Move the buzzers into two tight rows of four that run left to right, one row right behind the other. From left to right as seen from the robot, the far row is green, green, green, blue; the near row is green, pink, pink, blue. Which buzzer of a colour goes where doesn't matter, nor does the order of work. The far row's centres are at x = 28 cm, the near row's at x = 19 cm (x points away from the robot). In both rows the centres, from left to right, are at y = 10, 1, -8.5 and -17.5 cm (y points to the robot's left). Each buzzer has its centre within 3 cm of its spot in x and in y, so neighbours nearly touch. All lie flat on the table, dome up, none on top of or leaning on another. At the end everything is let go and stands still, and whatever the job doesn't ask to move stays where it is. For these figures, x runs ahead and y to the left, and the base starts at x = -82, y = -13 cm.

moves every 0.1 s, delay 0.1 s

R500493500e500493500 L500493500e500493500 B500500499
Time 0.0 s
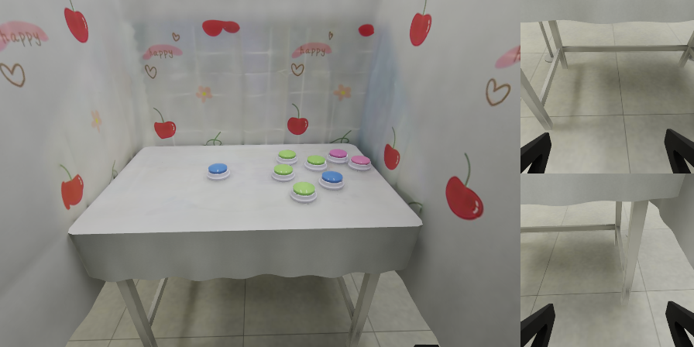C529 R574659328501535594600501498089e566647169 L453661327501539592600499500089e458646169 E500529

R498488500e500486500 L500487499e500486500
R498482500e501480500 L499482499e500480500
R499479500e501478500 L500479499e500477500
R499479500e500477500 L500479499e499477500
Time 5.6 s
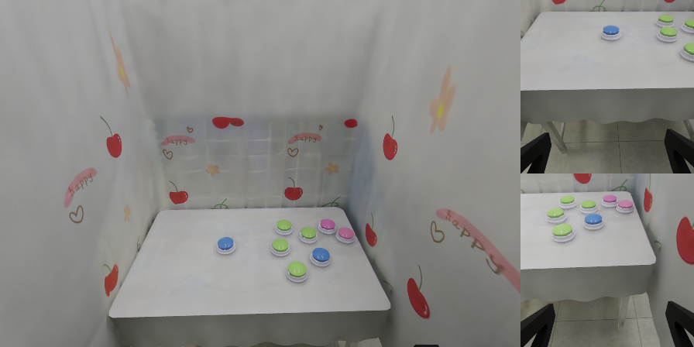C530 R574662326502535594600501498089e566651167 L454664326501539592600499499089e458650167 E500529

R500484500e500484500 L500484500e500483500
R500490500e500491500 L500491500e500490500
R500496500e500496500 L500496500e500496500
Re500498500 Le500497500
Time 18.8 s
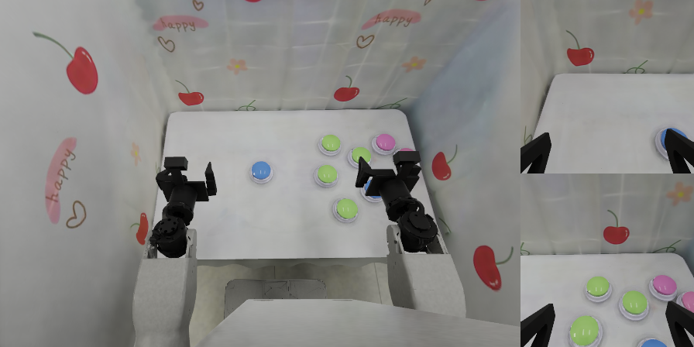C566 R574651325501535594600501499089e568640166 L454653323500539592600499500089e460639165 E500566

B520506501
B520507501
B520507500
B519507500
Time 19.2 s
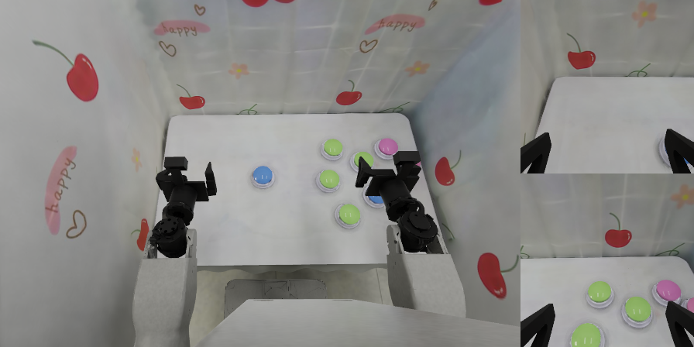C567 R574652325501535594600501498089e566640166 L453654324501539592600499500089e458640165 E500566

B519507501
B519507501
B519507501
B519507500
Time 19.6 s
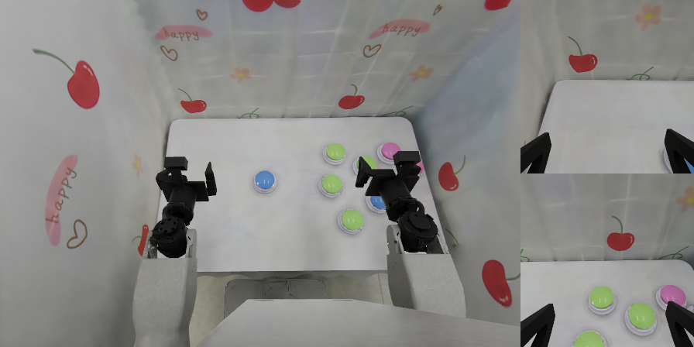C566 R573647322500535594600501499089e567636163 L452649320500539592600499500089e459635161 E500566

B519507500
B519507501
B515505501
B510503500
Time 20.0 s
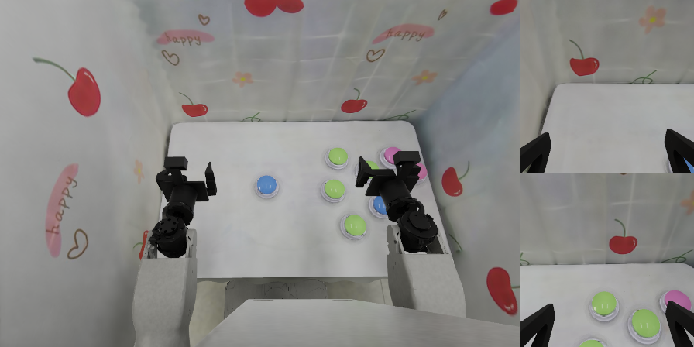C567 R574651326500535594600501500089e570640167 L454654323499539592600499501089e462639165 E500566

B506502500
hold
hold
hold
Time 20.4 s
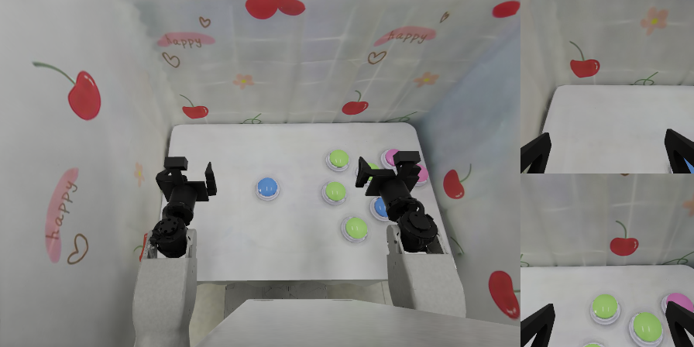C566 R575650326500535594600501500089e569639167 L454652323500539592600499501089e461638165 E500566

hold
R500499502e500499501
R499500505501498498500e501501504
R497501510502496496500e501502508
R495501515503493494500e502504513
R493502520504491492500e503506518
R492504523504489490500e504507522
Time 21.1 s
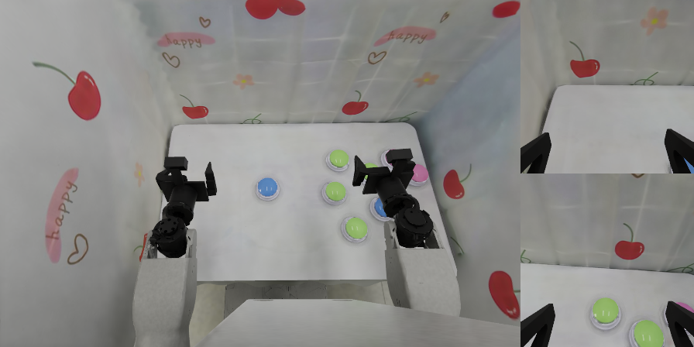C566 R572652329495533594600495507089e570640170 L454652323500539592600499501089e461638165 E500566

R491507526504487489500e505508526
R490510528503486487500e505508529
R490514528502484485500e506508532
R489518528501482484500e506508535
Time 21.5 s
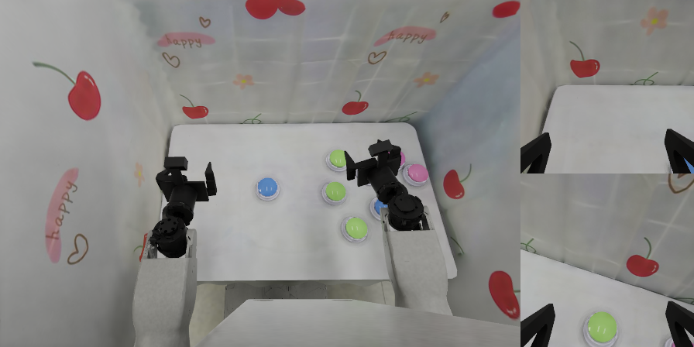C566 R567657339481532593594477527089e571644180 L454652323500539592600499501089e461638165 E500566

R491523526499481483500e506507537
R493528525497480481500e507506539
R496532522495479480500e507505540
R500535519493479480500e507504541
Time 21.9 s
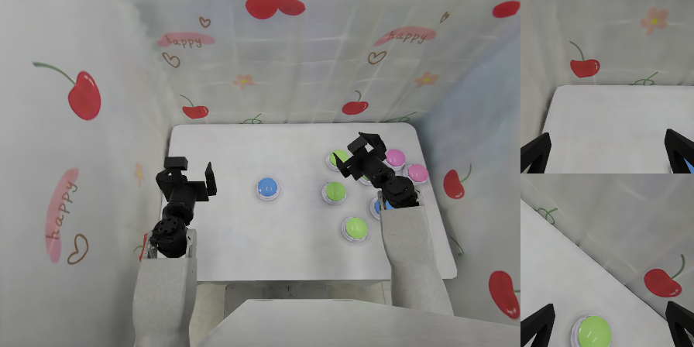C566 R562669347464542583573457553089e573647194 L454652323500539592600499501089e461638165 E500566

R507537516490480479500e507502542
R513539513488480478500e507501542
R519537509487481479500e507499542
R526535506485483479500e507497540
